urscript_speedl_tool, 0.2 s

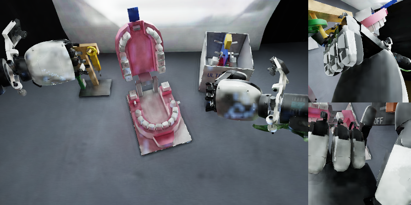R 188 415 332, 9 86 49, 98 0 -18, 33, tips 38 101 70, 40 44 76, 25 72 4, 39 72 -9, 54 69 -26. L -252 365 404, 7 91 41, 99 -12 11, 21, tips 32 -92 68, 31 -47 68, 17 -69 6, 32 -69 -7, 46 -70 -20. Camera 485, -4 81 59, 100 5 0

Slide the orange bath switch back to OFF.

speedl(in_tool([-0.004, -0.014, 0.073, 0.05, 0.01, 0.00]), a=5) # right
rq_move(180) # right
set_thumb([0.000, 0.000, 0.000]) # right
set_index([0.000, 0.000, 0.000]) # right
set_middle([0.000, 0.000, 0.000]) # right
set_ring([0.000, 0.000, 0.000]) # right
set_little([0.000, 0.000, 0.000]) # right
speedl(in_tool([0.000, 0.000, 0.000, 0.00, 0.00, 0.00]), a=5) # left
rq_move(188) # left
set_thumb([0.000, 0.000, 0.000]) # left
set_index([0.000, 0.000, 0.000]) # left
set_middle([0.000, 0.000, 0.000]) # left
set_ring([0.000, 0.000, 0.000]) # left
set_little([0.000, 0.000, 0.000]) # left
